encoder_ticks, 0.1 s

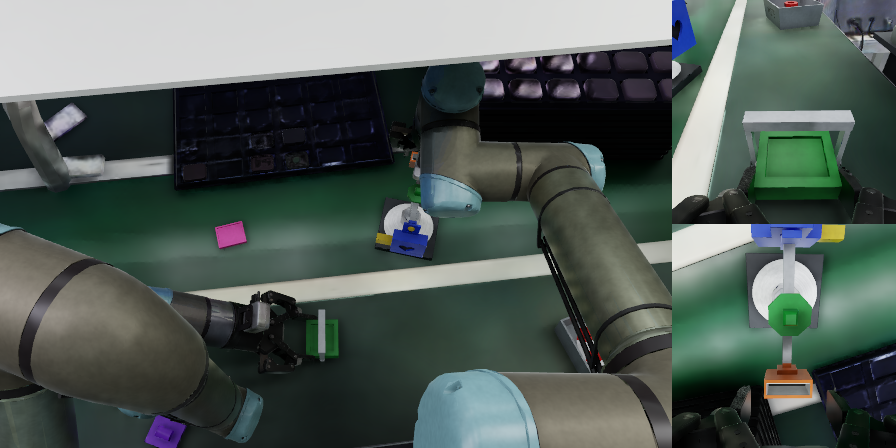R joints 82 -82 110 -135 -93 12, 591 -215 192, 28 -7 -96, 33 94 2, 64. L joints 62 -58 148 -206 -136 -124, 322 24 31, -7 -79 -62, -100 9 0, 67. Camera 72 2 1024, 43 -5 -90, -11 -99 0
2985,1120,3294,511,992,2186,64,2755,1383,3730,-299,496,641,67

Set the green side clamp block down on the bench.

2985,1120,3294,511,992,2186,64,2755,1395,3729,-312,496,640,57
